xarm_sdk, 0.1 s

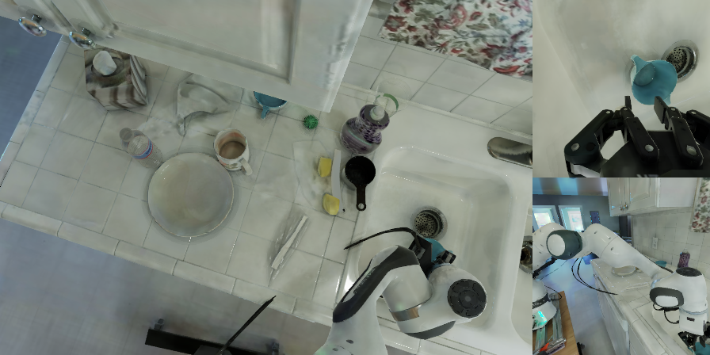R 553 -598 139, 15 -19 -97, 91 -36 22, 39. Camera 489 -162 1191, 22 4 -97, 19 -98 0
arm.set_servo_cartesian([553.5, -597.8, 138.8, 167.5, 6.7, 66.6])
arm.set_gripper_position(374)

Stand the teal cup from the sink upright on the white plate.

arm.set_servo_cartesian([559.3, -601.6, 129.9, 166.2, 5.9, 65.5])
arm.set_gripper_position(379)
